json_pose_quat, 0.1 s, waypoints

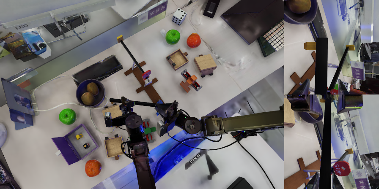R 347 2 205, 91 27 -31, 39 -34 86, 14. L 459 103 193, 85 -23 -48, 40 -34 85, 37. Camera 277 158 1062, 17 -16 -97, -63 -77 1
{"right": {"position": [0.347, 0.002, 0.205], "rotation": [0.237, 0.615, 0.525, 0.538], "gripper": 0.014}, "left": {"position": [0.459, 0.103, 0.193], "rotation": [0.366, 0.738, 0.445, 0.353], "gripper": 0.037}}

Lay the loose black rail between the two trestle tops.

{"right": {"position": [0.346, 0.002, 0.205], "rotation": [0.239, 0.614, 0.525, 0.538], "gripper": 0.000}, "left": {"position": [0.461, 0.104, 0.195], "rotation": [0.373, 0.735, 0.439, 0.357], "gripper": 0.000}}
